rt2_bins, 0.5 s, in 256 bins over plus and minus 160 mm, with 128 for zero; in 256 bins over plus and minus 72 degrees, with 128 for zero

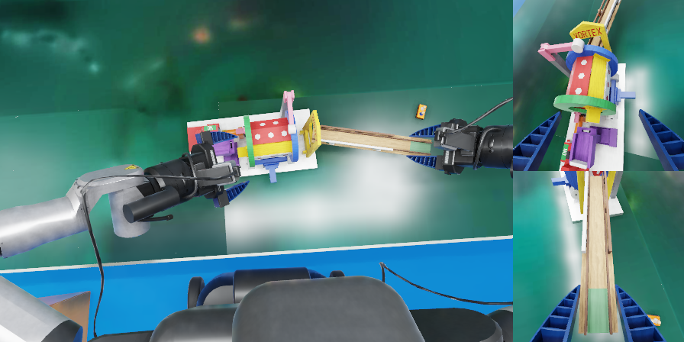R 361 -372 142, 21 62 -75, 97 -22 9, 45. L 345 55 187, 32 -71 -63, -95 -19 -26, 102. Camera 184 21 1071, 15 -1 -99, -6 -100 0

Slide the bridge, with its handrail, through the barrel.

0 135 135 127 128 128 131 255 128 128 128 128 128 128 0
